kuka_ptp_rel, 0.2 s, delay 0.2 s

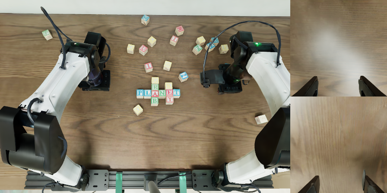R joints -3 104 80 -65 -1 -94, 334 -265 109, 0 0 -100, 100 1 0, 45. L joints -11 103 79 -66 -1 -11, 327 192 110, 1 2 -100, 1 -100 -2, 45. Camera 62 34 787, 32 -2 -95, 0 -100 2

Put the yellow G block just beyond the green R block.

R: GRIP(45.8)
L: PTP_REL {A1 -0.07, A2 0.16, A3 0.19, A4 -0.02, A5 0.00, A6 -0.06}
L: GRIP(45.9)
